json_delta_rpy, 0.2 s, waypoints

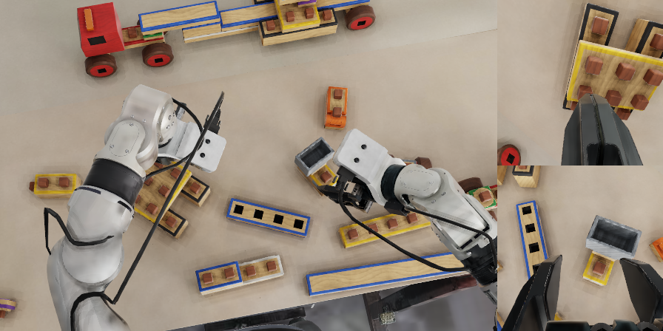R 317 -129 106, 40 57 -72, 83 -56 1, 47. L 366 109 98, -1 -1 -100, -90 44 0, 0. Camera 70 17 929, 31 -3 -95, -10 -100 0

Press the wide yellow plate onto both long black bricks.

{"right": {"rotation": {"roll": 0.0, "pitch": 0.0, "yaw": 0.1}, "grip": 0.59}, "left": {"position": {"x": 1.7, "y": 0.6, "z": -15.1}, "rotation": {"roll": 1.9, "pitch": 0.7, "yaw": 0.0}}}
